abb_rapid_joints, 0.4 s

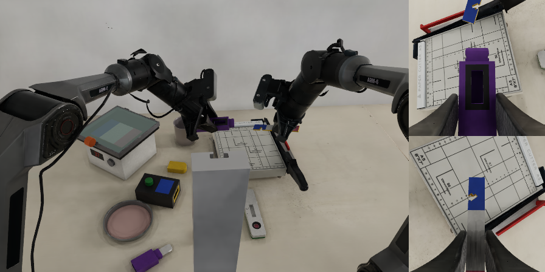R joints 11 91 -69 5 46 -58, 381 -214 143, 41 13 -90, 84 -44 32, 15. L joints -33 118 -99 -36 48 91, 407 -54 144, 20 -63 -75, -94 10 -34, 31. Camera -227 20 603, 78 -7 -62, -9 -100 0
T_ROB_R: MoveAbsJ [10.9,90.5,-68.7,5.1,45.7,-58.1], vmax, fine, tool0;
T_ROB_R: g_MoveTo 15.0;
T_ROB_L: MoveAbsJ [-32.7,118.3,-99.5,-36.1,47.9,91.1], vmax, fine, tool0;
T_ROB_L: g_MoveTo 30.8;

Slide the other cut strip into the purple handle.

T_ROB_R: MoveAbsJ [17.5,90.0,-73.6,3.0,50.0,-57.7], vmax, fine, tool0;
T_ROB_R: g_MoveTo 0.0;
T_ROB_L: MoveAbsJ [-32.7,118.9,-99.9,-36.2,48.5,91.6], vmax, fine, tool0;
T_ROB_L: g_MoveTo 0.0;
